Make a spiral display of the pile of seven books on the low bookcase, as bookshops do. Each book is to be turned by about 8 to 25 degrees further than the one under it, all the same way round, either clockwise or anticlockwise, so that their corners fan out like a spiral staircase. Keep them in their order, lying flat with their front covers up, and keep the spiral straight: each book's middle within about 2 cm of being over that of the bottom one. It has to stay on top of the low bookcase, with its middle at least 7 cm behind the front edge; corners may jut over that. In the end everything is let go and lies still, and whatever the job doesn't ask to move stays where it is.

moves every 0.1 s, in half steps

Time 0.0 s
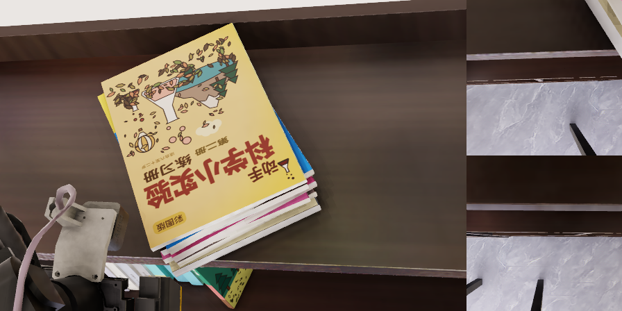C554 R578685307508589546599500483094 L418684333510588547598500480094

R471494492504492499460 L496494499506500499460
R441490484510484499460 L492490497512500496460
R420482477516478498460 L490484497518500496460
R445474479518486498460 L498480498518502498460
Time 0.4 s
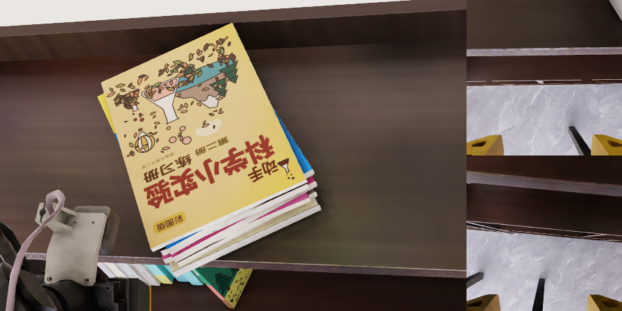C554 R569685304504588548600500493034 L415685333510587549598499482034

R445472485518488500460 L503472495522504497460
R434480491516484502476 L505466495524504497476
R420480489518480502494 L501464494528504496494
R418476491523480503500 L501462496528506496500
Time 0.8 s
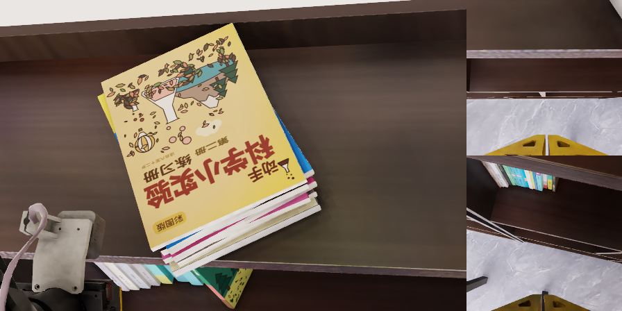C554 R556683303496583555600500507000 L413682333511582556598499483000

R421476495525482503500 L503462495529506494500
R431482497521486503500 L506464499527508494500
R431484499519486503500 L508462499529508494500
R430484504521484505500 L506458501532510496500
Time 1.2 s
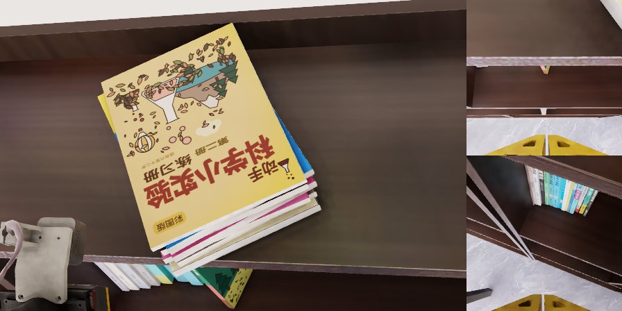C554 R542681303486577563598500521000 L411680333513575565598498482000

R444484502521486505500 L508462499528508496500
R444484502521488505500 L512460498528510496500
R434482503521486507500 L512460500530510496500
R436484505521486507500 L512460500528510496500
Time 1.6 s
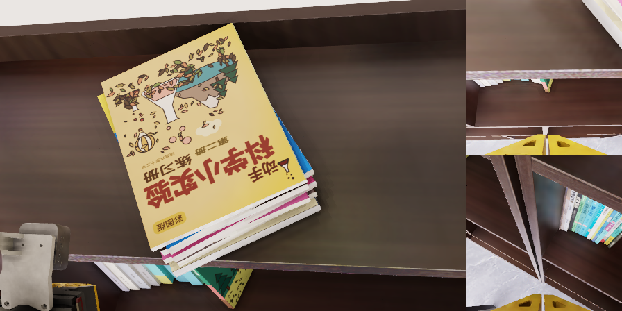C554 R529679305475569568594500534000 L410677333516567572598497481000

R436484507519492507500 L514460500528512496500
R435480509519494507500 L514460502526514496500
R429476512521496509500 L512460502528514496500
R457486512513502506500 L512466502522512499500
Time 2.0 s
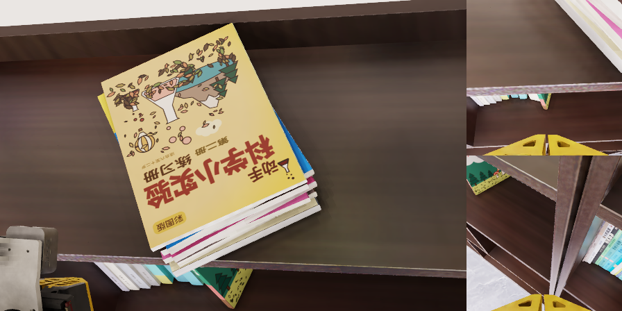C554 R516676306465560572590500543000 L409673334520560578597497477000

R458490520511504505500 L512468502522514497500
R449484527515504506500 L513468504522516497500
R431478530517500508500 L511466505524516497500
R457488522511504505500 L509472507520514497500
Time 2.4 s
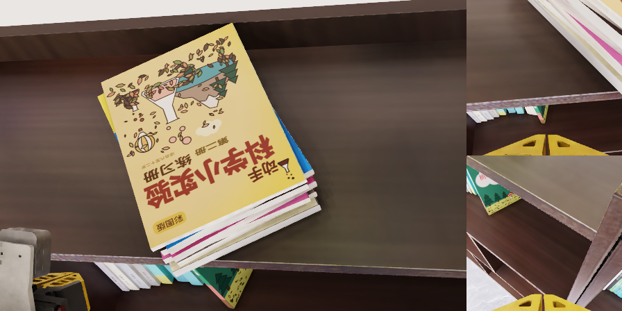C554 R505675309461553575589500546000 L410671334525554581596497472000

R459486526511506505500 L507472509518514498500
R450474531513506508500 L506472511520516495500
R434468537516502510500 L504466512522518497500
R457468528513504508500 L505464507520514499500
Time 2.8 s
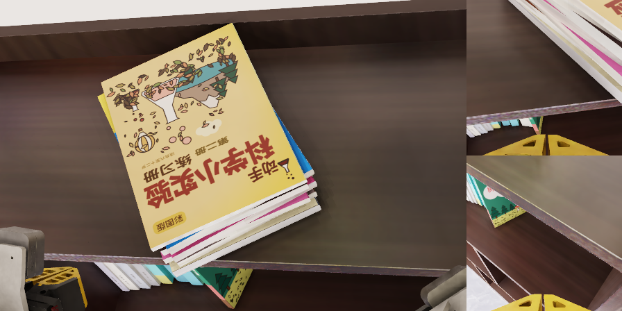C554 R496676314460550577588499547000 L409671335531549582594495467000

R460452532516506510500 L507460507520516499500
R453438539520506513500 L509458509522516499500
R438434551520506515500 L506458511522518499500
R460452536516506510500 L507464507520514499500
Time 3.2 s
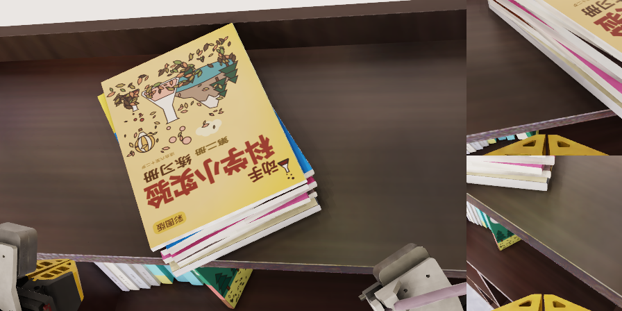C554 R487672320459544580589499547000 L410668337537544582592495461000

R467452539514506510500 L507462507520514499500
R471444542516508510500 L507462507520514499500
R468442547516506512500 L507464509518516500500
R473452540513506508500 L505466507518514500500
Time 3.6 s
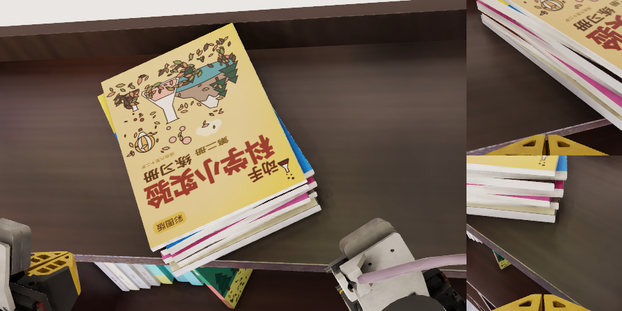C554 R481670327459539582589499545000 L410667338542539582590494456000

R480454533513506508500 L505466505518512502500
R489454524511506507500 L506468503516510502500
R493454521511506507500 L506468503514508502500
R495456521511506507500 L505470503514506502500
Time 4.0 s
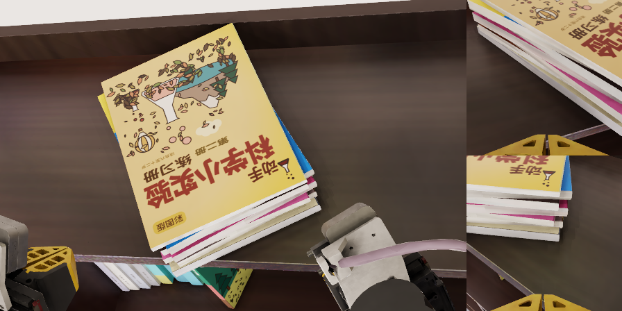C554 R478668330459537583590500544000 L410665338545537581588496453000

R493458521511504507500 L505472503512506500500
R493460521511504505500 L505474503512506500500
R493458521511504505500 L505474503512508500500
R493458521511504507500 L505474503512508500500
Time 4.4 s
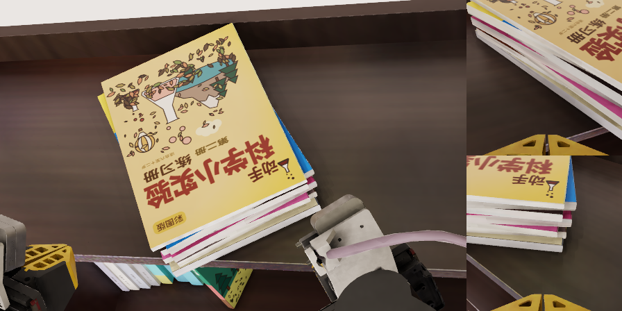C554 R476668332459536584590499544000 L410665339547535581587496451000

R497458519511504507500 L505474503512506500500
R500460514509504505500 L504480501510504501500
R504462512509504505500 L504484499508504499500
R505462509509504505500 L504484499506502499500
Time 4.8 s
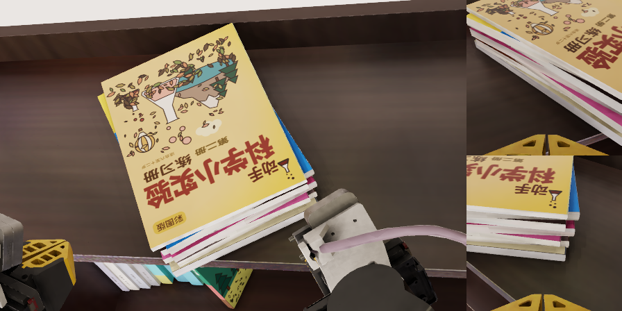C554 R475667333459535584590500544000 L411663339549533581586497449000

R507466507509504505500 L502488500
R507466507509504505500 L500492500
R507472507506504503500 L500496500
R505480505504504501500
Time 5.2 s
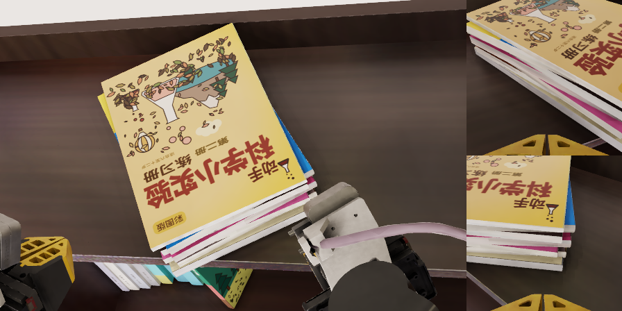C554 R475663334459532586590500543000 L411662339549531581586498449000

R505490503
hold
R500506502
R498506502
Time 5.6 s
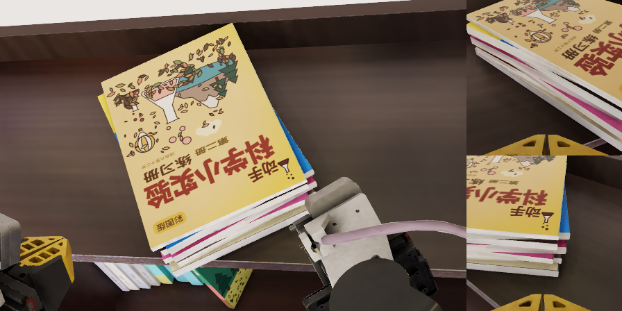C554 R475662334460531586591500542000 L411662339549531581586498449000

R498504500
hold
hold
hold
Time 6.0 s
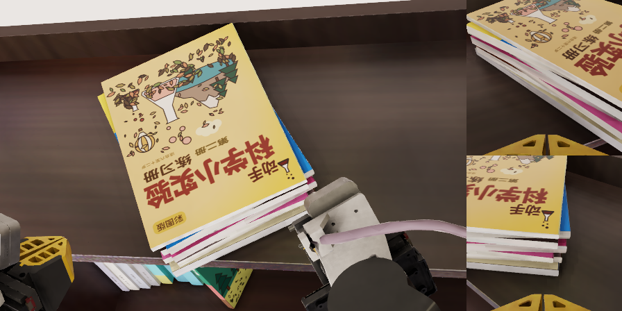C554 R475663335460532586591500542000 L411662339549531581586498449000

R504494526501510504500 L489504522
R510490555499520506500 L478510547498502498500
R511494579499526508500 L477518566493502493500
R510500585497530508500 L482528575488504489500
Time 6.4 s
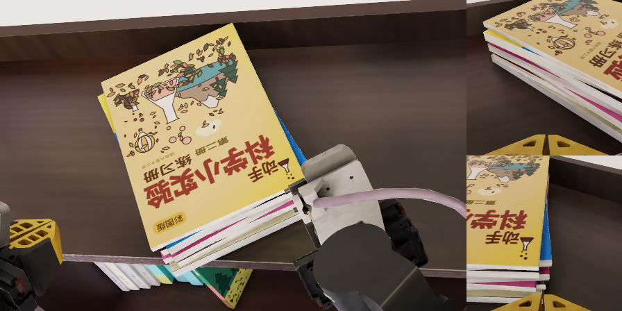C554 R476661344468530590594500534000 L407662346549530582586500449000

R504504584497526508500 L492530576486502490500
R498500585499520508500 L496530577487502492500
R485506581499512508500 L504532576485502492500
R472512575499506506500 L508538576483500492500
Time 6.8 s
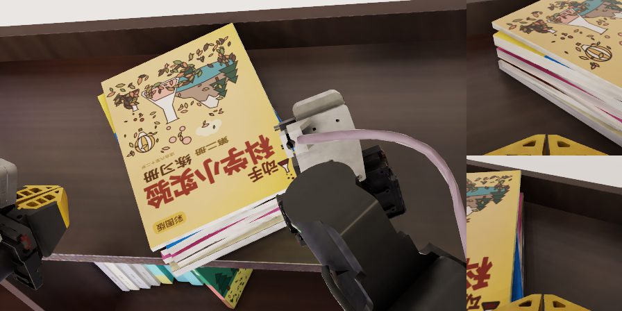C554 R474661359476529593597503524000 L406666359552531579584495446000

R467518555 L512542575481500495500
R469520537 L515542569481500497500
R478512519 L511534549486500498500
R489506508 L517532538486498500500
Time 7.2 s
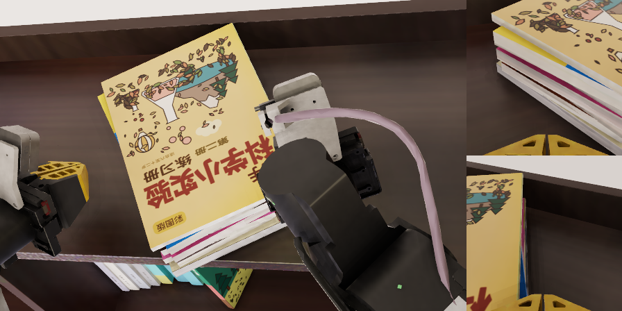C554 R470663365477530593597502523000 L408672368554536576583489446000

R494506501 L522528531486498504500
R496510499 L528526530486500504500
R496512499 L524528527486500504500
R496514499 L513526522490500503500
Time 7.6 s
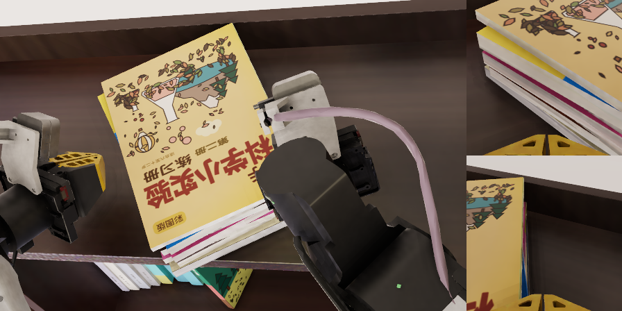C554 R470663365477529593597503523000 L412674371554539574583487446000

R496520499 L511524519490500503500
R498522498 L512520516492500503500
R497524496 L516520516492500503500
R497522496 L518520516492500503500
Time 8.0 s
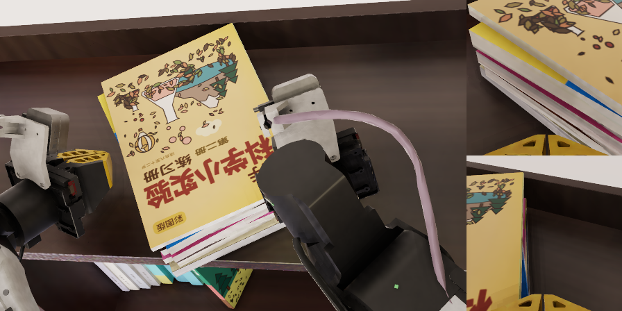C554 R470665366477529593597503523000 L413675373554542573583487446000

R499518494 L514520512492500503500
R499516494 L509520509492500501500
R501514492 L505518507494500501500
R503510490 L505516507
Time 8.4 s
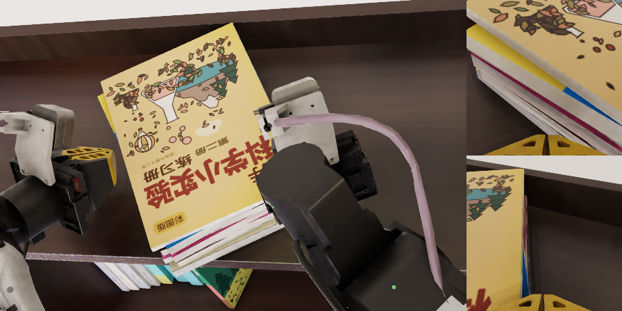C554 R469666366477529593597503523000 L414676374554542573583487446000

R503510490 L505516507
R503510490 L505516507
R503510490 L505514505
R503510490 L503510504
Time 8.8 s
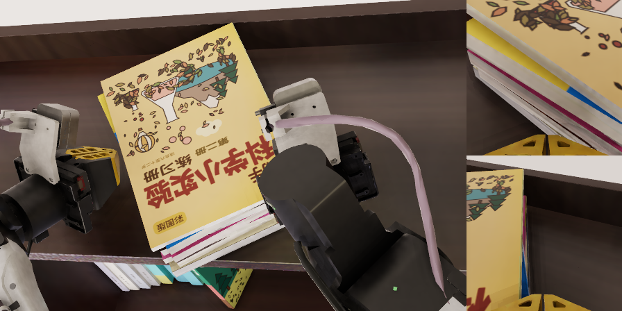C554 R470666366477529593597504523000 L414677374554544572583486446000

R501510492 L502506500
R499508494
R497508496
R496508499
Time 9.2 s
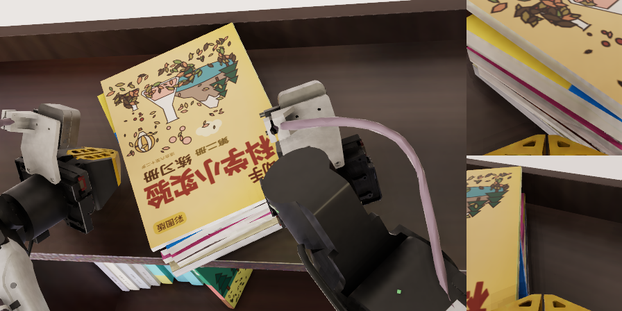C554 R470666365477529593597505523000 L414678374554544572583486447000

R496506499
R496506501
R498506500
R498506500
R498506500
R498506500
R498506500
R498504500
R498504500
R498504500
R498504500
R496492499 L506498501
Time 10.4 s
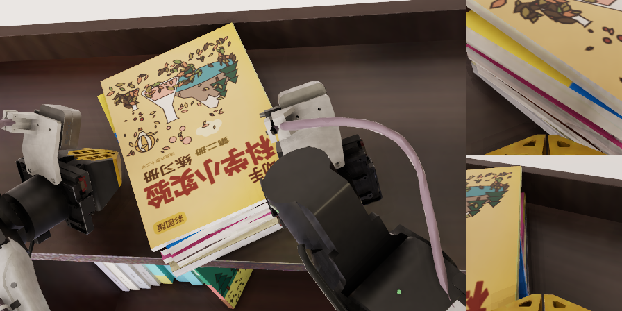C554 R470666365477529593597505523000 L415678374554544572583485447000

R495480497 L513498504
R508478501502502500500 L521496507
R520478511505506503500 L525490509
R530480514507506505500 L529484502
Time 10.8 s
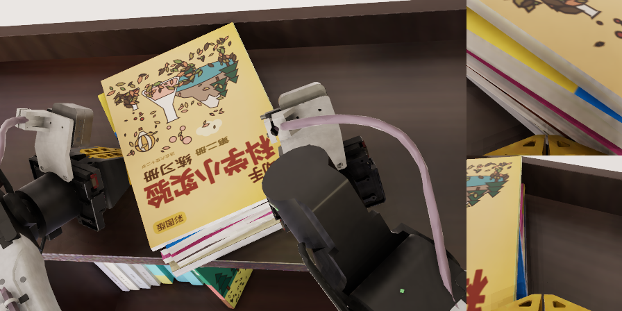C554 R471667364476533591597504524000 L417682376554545571583484446000

R543480516507508505500 L536476497
R555482517506510503500 L544468498
R561482518506514501500 L553466503
R563482516506514501500 L560466508506506499500
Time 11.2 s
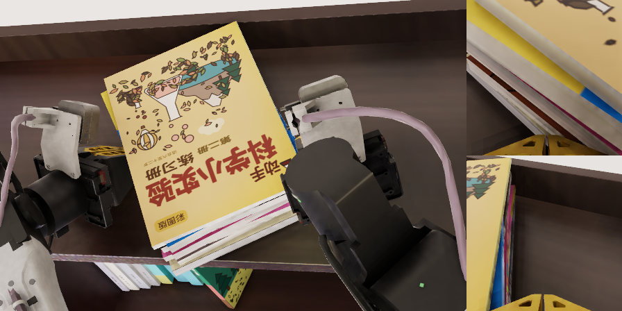C554 R476668365477533592597505522000 L417682378550547573586486450000

R561482516506514501500 L566468509506508497500
R546470510508512503500 L565470505505508495500
R533468508508508501500 L563470503505510495500
R520458501510506503500 L554472499503510494500
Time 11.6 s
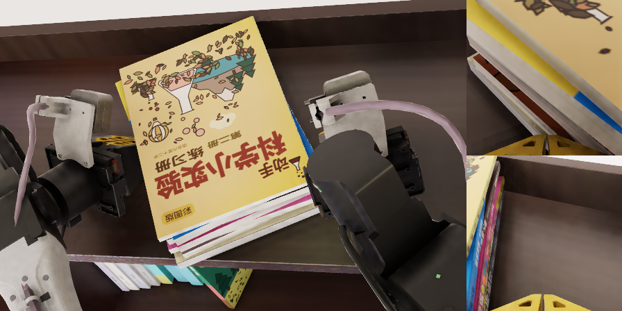C554 R481670367481535592598504519000 L421681380549547573586487451000

R516456500511506505500 L548474495503510494500
R516456500511506505500 L546474494505510495500
R516456500511506505500 L546474494505510495500
R516462500511506505500 L529476492505512495500
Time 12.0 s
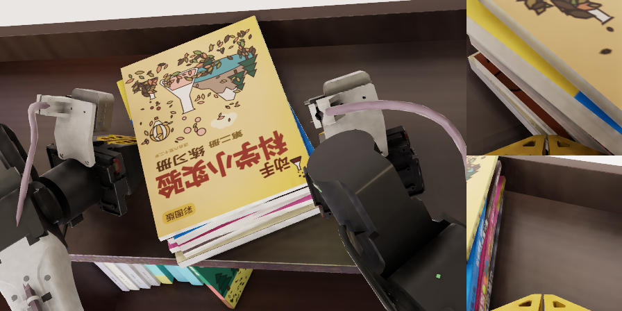C554 R481670367481534592598504519000 L421681380549547574586487452000

R516470498511506505500 L513476492505512495500
R512480496508504503500 L505474491505512495500
R510498497 L495472495508512497500
R504506499 L471464496512508496500
